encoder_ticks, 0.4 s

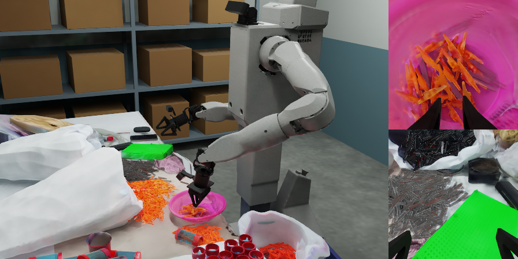R joints 32 -5 -3 126 -4 -26 0, 444 -251 156, 93 0 -37, 1 -100 2, 89. L joints 54 72 -90 -104 49 46 17, 459 344 57, 13 -16 -98, -78 -63 0, 23. Camera 951 1708 897, -31 -89 -34, -94 33 0
2408,1997,2009,3480,1997,1751,2053,89,2659,2868,1024,860,2605,2576,2242,23

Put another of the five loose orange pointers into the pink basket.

2408,1995,2005,3480,1995,1751,2056,89,2657,2836,1054,810,2691,2649,2144,24
